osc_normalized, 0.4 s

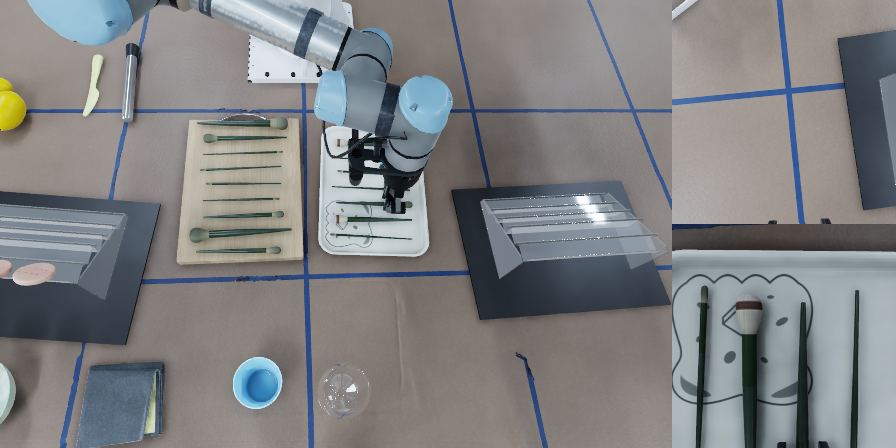R 451 163 22, 0 -1 -100, -100 5 0, 25. L 488 806 217, 1 0 -100, -9 -100 0, 32. Camera 847 -13 808, -40 8 -91, 6 100 6

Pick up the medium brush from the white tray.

[0.000, 0.000, -0.005, 0.000, 0.000, 0.000, 0.42, 0.000, 0.000, 0.000, 0.000, 0.000, 0.000, 0.28]
